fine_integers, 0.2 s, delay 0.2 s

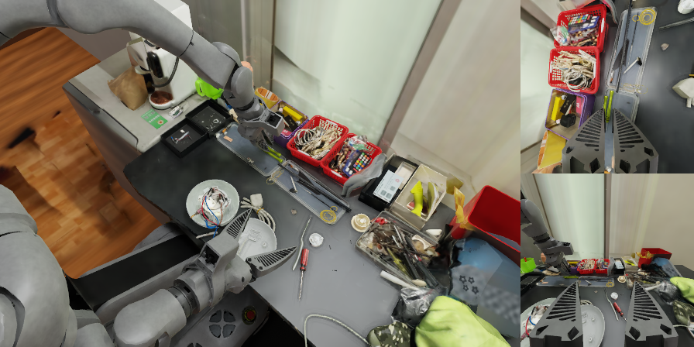R 351 -259 239, 93 2 -37, 2 -100 2, 119. L 625 -2 69, 31 -8 -95, -94 -21 -29, 17. Camera 93 -467 955, 41 38 -83, 69 -72 1
35149,-25868,23948,26003,475,17591,11889,62479,-189,6860,-22980,18892,-4400,1728

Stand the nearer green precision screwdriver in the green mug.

35149,-25868,23948,26003,475,17591,11872,62599,-1290,5576,-22278,19910,-4084,1665
